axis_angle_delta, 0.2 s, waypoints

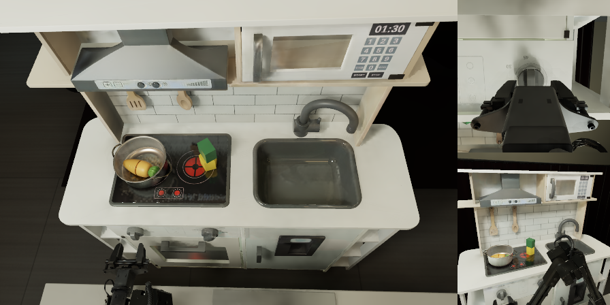R 202 270 -60, 97 -2 -25, 2 100 0, 41. Camera 3 -1 724, 50 4 -87, -2 -100 -6

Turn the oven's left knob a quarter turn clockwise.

position: 1.8 -0.2 -0.3; rotation: 0.22 0.09 -0.97 2.2; gripper: 4.2
